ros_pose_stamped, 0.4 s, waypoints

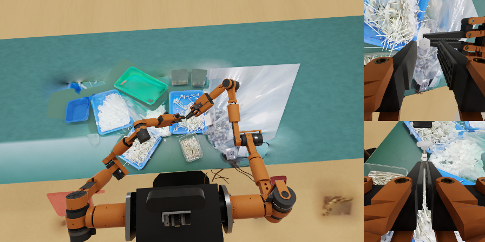R 498 -76 241, -28 64 -71, 91 41 0, 2. L 475 -31 279, 28 -64 -71, 29 -65 70, 25. Camera 76 -26 1447, 31 -1 -95, -6 -100 -1
right_pose: {position: {x: 0.4981, y: -0.0758, z: 0.2409}, orientation: {x: -0.503, y: -0.777, z: -0.207, w: 0.317}}
right_gripper: {position: 0.0025}
left_pose: {position: {x: 0.4754, y: -0.0314, z: 0.2790}, orientation: {x: 0.905, y: 0.193, z: 0.077, w: 0.372}}
left_gripper: {position: 0.0252}

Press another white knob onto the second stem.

right_pose: {position: {x: 0.4981, y: -0.0746, z: 0.2374}, orientation: {x: -0.498, y: -0.781, z: -0.208, w: 0.314}}
right_gripper: {position: 0.0000}
left_pose: {position: {x: 0.4744, y: -0.0284, z: 0.2809}, orientation: {x: 0.905, y: 0.196, z: 0.077, w: 0.370}}
left_gripper: {position: 0.0267}
